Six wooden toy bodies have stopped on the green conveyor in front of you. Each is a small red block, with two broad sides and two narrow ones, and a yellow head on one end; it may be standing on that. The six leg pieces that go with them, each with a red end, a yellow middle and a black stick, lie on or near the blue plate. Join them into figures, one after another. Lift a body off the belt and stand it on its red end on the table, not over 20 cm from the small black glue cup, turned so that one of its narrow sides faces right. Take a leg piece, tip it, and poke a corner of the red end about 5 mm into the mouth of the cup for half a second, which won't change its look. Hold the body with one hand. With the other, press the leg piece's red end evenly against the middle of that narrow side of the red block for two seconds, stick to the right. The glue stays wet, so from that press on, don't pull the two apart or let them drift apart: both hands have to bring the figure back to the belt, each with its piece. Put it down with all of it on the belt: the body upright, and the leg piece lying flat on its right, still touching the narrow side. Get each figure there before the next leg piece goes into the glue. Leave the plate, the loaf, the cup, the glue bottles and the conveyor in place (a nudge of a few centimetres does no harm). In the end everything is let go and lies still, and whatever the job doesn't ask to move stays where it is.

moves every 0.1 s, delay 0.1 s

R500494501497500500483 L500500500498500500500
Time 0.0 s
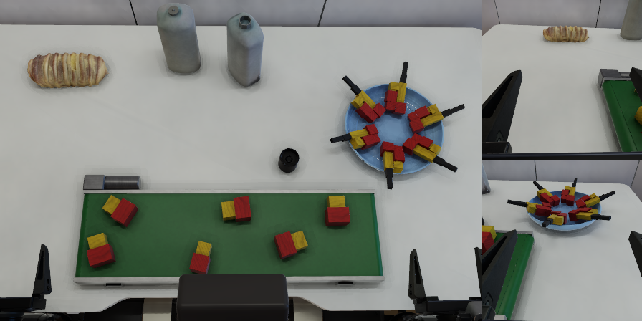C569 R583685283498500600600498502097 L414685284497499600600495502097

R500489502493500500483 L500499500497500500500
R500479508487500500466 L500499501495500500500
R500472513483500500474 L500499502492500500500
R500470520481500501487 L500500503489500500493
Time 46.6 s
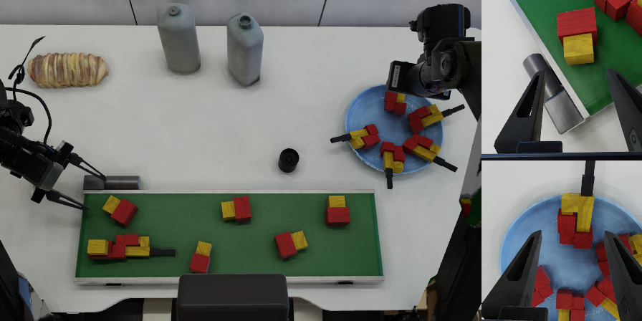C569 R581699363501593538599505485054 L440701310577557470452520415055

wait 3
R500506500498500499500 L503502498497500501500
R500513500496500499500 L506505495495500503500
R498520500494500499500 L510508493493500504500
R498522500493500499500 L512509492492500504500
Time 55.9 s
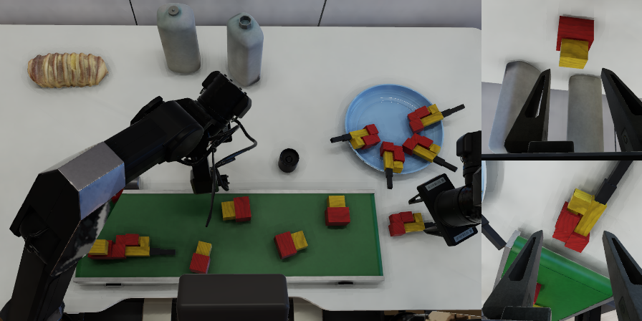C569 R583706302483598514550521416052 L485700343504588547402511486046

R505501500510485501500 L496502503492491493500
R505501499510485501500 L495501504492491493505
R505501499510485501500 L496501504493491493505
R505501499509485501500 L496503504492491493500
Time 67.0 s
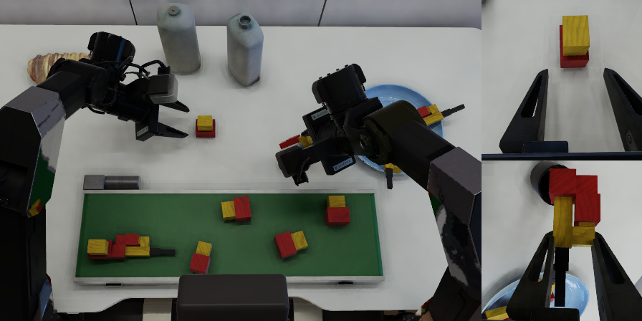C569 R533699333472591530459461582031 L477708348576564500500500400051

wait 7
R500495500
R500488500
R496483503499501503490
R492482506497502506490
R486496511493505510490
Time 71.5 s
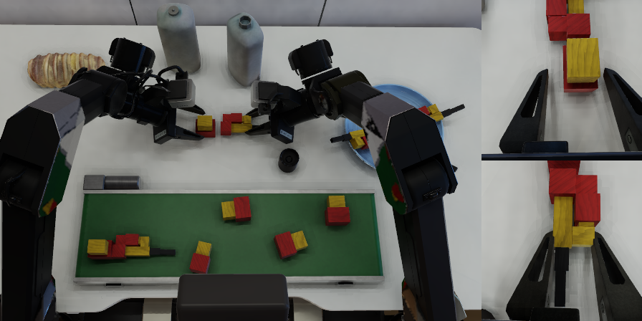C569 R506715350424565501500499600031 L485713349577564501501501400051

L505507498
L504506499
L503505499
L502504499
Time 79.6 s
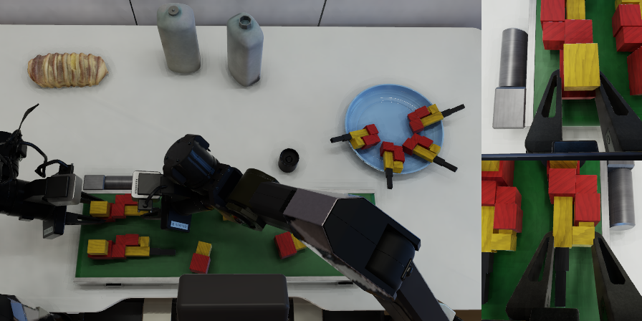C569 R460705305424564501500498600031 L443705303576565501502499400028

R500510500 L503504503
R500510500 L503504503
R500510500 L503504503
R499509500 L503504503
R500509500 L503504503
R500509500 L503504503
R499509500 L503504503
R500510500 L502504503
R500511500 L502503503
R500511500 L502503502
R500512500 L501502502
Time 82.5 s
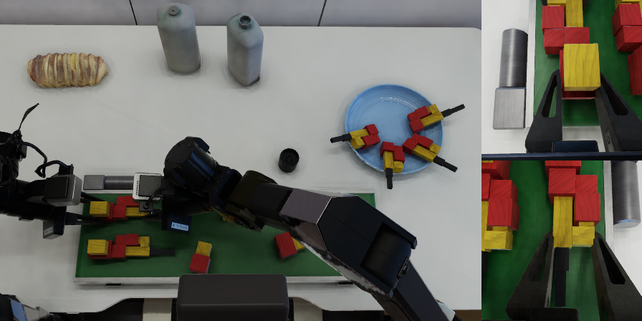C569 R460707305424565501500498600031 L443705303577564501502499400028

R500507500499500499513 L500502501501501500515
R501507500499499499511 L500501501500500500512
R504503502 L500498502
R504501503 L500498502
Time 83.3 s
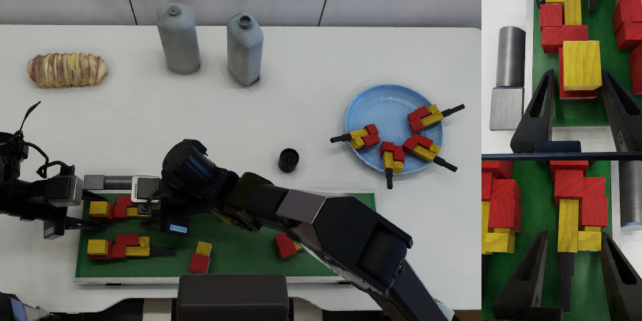C569 R460709304424565499498499600044 L443706303576565500501499400041

R521486502499503500500 L494495500
R527479503499506501500 L492494500
R530481507498512501508 L489492501
R529487510498518501508 L487490501
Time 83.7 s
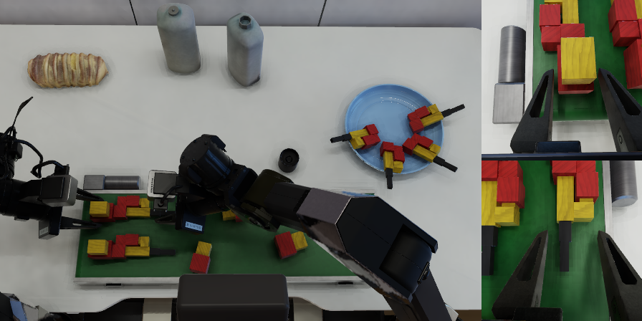C569 R469703305424565504507502600047 L441704302577564499500499400041

R526493510498520501505 L485486501
R524496508497519501500 L484484501
R522498508497519502500 L499485502500498499514
R522498509498520501500 L515488502500497497514
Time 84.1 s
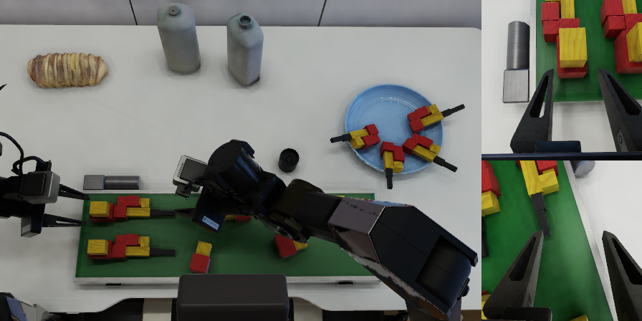C569 R479702310428565523536507593052 L436698303577564500502498400047

R522497509498519501500 L526492500501499497508
R521496508497519502500 L529494497502500498500
R521497509497519502500 L529496497502501498500
R522498509497519501500 L528496496502501497500
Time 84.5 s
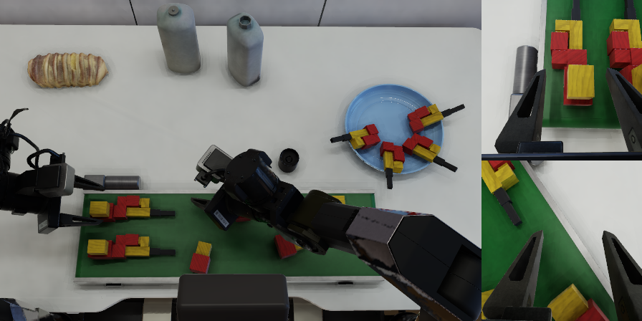C569 R488701314436566540561511579052 L447696304579561503505498400055

R522497509498519501500 L527498497502500497500
R522497509498520501500 L526498496502500498500
R522498508497520501500 L526498496502501498500
R521499507496519500500 L525499496502501498500
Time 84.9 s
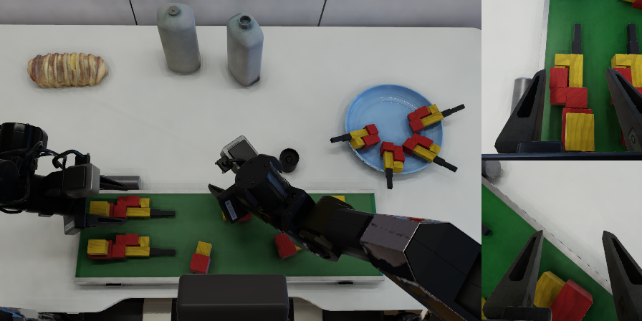C569 R497700318449567554581515557052 L457696304581559505507498400055

R521498508496519500500 L525501496502501498500
R521497509497519501500 L524501496502500498500
R521496510498519501500 L524502497501500498500
R521496510498519501500 L524502496501500498500
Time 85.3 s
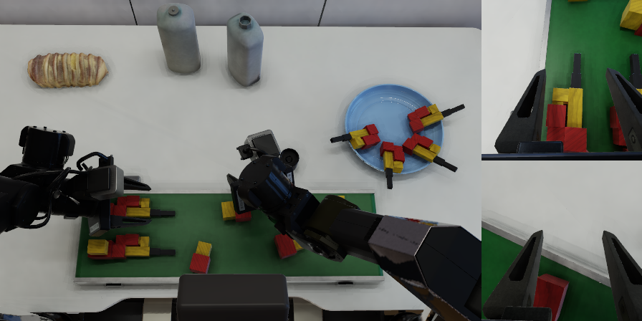C569 R506701321466570562593518531052 L466696304583556507509499400055

R521496510497520501500 L525504496501500498500
R521496510497520501500 L525504496501501498500
R520496510497519501500 L526506497500501498500
R520497510497519501500 L527507498500500498500
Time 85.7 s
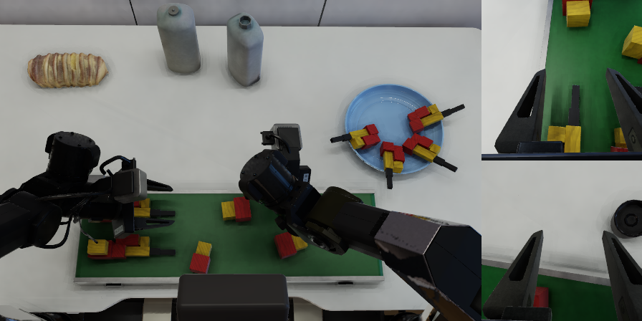C569 R515700325483573566598520503052 L476697304585552509511501401055

R521498510497520501500 L526510497499500498500
R521499510497520501500 L525510496499500499500
R521498511497520500500 L519510497
R521498511497520500500 L513508497499501500500
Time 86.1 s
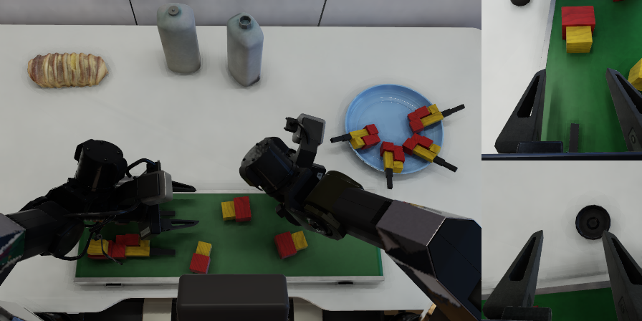C569 R523699328499576565595521477052 L484698304586550511512501401055

R521498511497520501500 L506506498
R521499510497520501500 L502504499
R521498511497520500500 L500503499
R521499510497519500500
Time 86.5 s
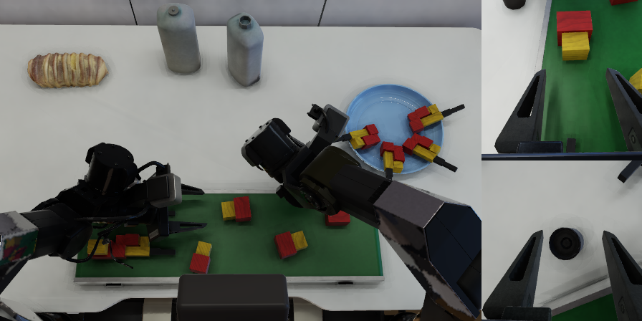C569 R533699331519579558582519447052 L487700303586550510511500401055

R521499511497520500500
R522498511497520500500
R521499511497520501500
R520499510497519501500
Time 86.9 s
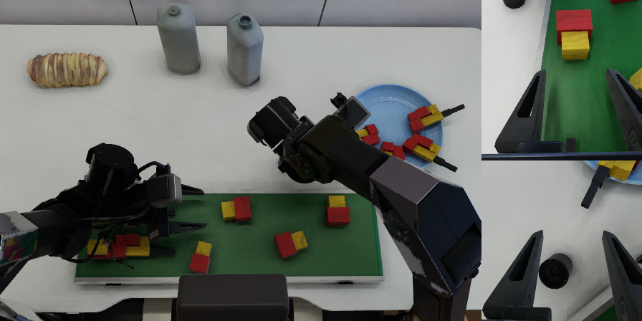C569 R542698335533582547564517425052 L487700303586550510511500401055

R513499508498512500500
R510500507499509500500
R510499505499510501500
R510499505499510501500
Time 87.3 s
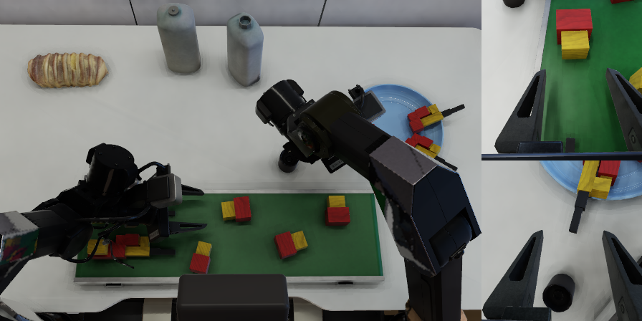C569 R547698337540583539551515415052 L487700303586550510511500401055

R508500505499508501500
R505500504499505500500
R505500504499505500500
R505500504499506501500
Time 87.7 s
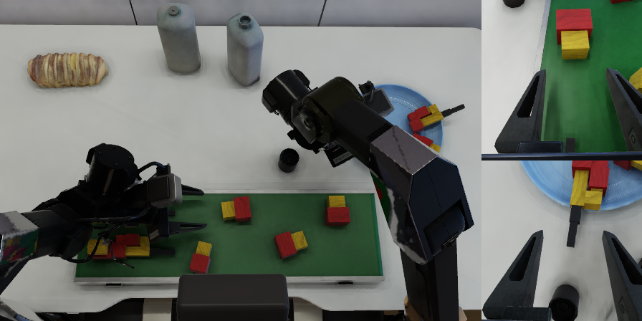C569 R550698338543584534543514411052 L487700303586550510511500401055

R507500504499507501500
R505500503500506501500
R502500502500503500500
hold
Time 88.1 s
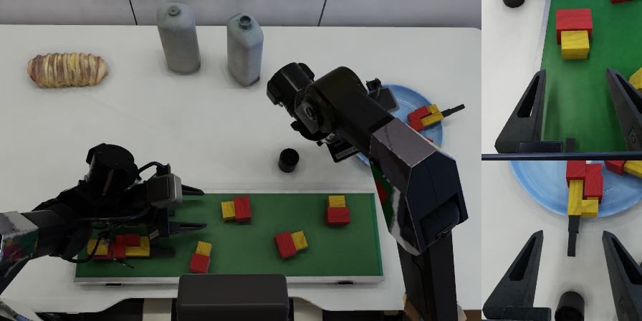C569 R552698339545584529536513408052 L487700303586550510511500401055

hold
hold
hold
R503506501498500500500 L505503501
R506511500497500500500 L511506501
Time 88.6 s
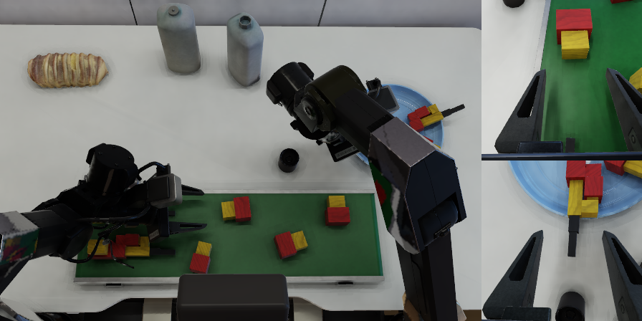C569 R552698339545584529536512408052 L487700304586550510512500401055

R509517500495501499500 L516509499500499500500
R511520499494501499500 L518512498
R510520501494500499500 L517512498
R509517501494500499500 L515512499
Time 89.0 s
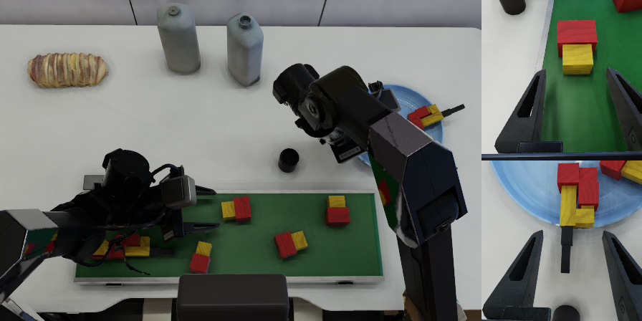C569 R556705339546586523536505407052 L494703304586550512513501401055

R507513502496501499500 L512510500
R506512502497501499500 L510509501
R504509501 L507506501
R503507501 L506504501
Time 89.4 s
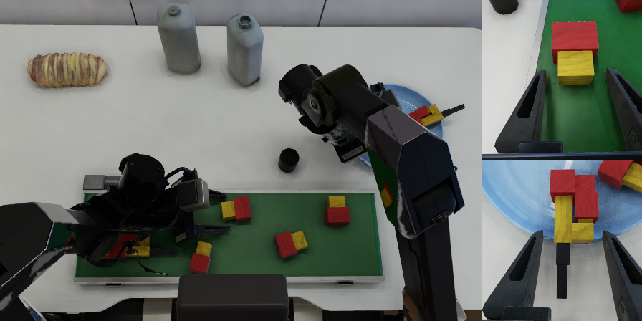C569 R558709340548586518535501406052 L497707304586550511513500401055

R502504501 L504502501
L502501501
R500501500499500500460 L501500500500500500460
R500501500499499500460 L501499500500500500460
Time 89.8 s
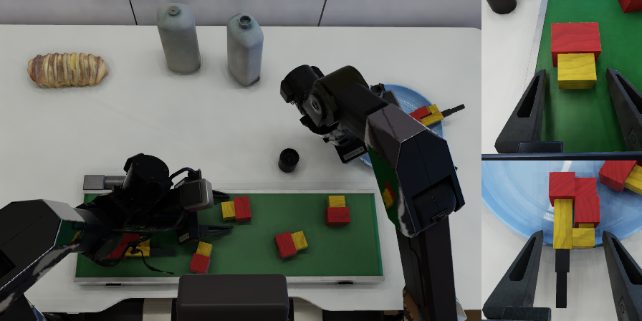C569 R559710340548586518535500406038 L498707304586551511513500401041

R500501500499499500463 L500499500500500500460
R500500500500500500470 L500499501500500500473
R500500500500500500470 L500499501500500500473
R500500500500500500470 L500499501500500500473
